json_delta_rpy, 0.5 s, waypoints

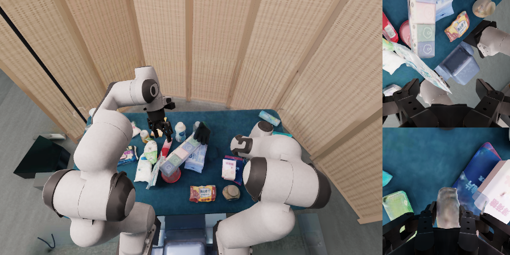R 412 -325 113, 0 0 -100, -47 88 0, 32. L 341 138 380, -50 -22 -84, -46 -76 47, 85. Camera -112 -15 1210, 53 3 -84, 8 -100 2

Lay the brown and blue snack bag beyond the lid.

{"right": {"position": {"x": -29.3, "y": -72.9, "z": -46.5}, "rotation": {"roll": -0.5, "pitch": -0.3, "yaw": -2.0}}, "left": {"position": {"x": 0.1, "y": -0.3, "z": 0.0}}}
